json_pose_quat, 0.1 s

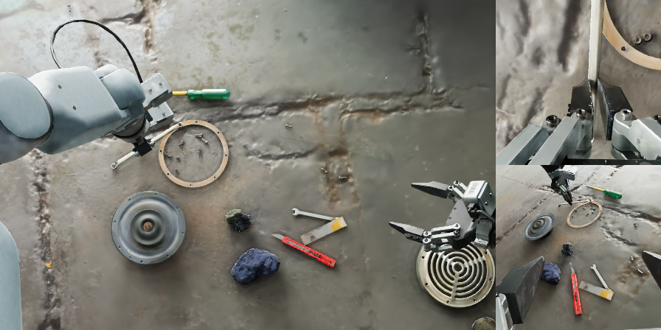R 357 -239 237, 29 84 -46, 83 -46 -33, 86. L 473 234 15, 0 0 -100, -77 -64 0, 8. Camera 136 -5 1332, 24 2 -97, 8 -100 0
{"right": {"position": [0.357, -0.239, 0.237], "rotation": [0.375, -0.776, -0.359, -0.357], "gripper": 0.086}, "left": {"position": [0.473, 0.234, 0.015], "rotation": [0.000, -0.905, 0.425, 0.001], "gripper": 0.008}}

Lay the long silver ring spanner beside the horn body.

{"right": {"position": [0.357, -0.238, 0.237], "gripper": 0.087}, "left": {"position": [0.474, 0.234, 0.024], "rotation": [0.000, -0.905, 0.424, -0.002], "gripper": 0.000}}
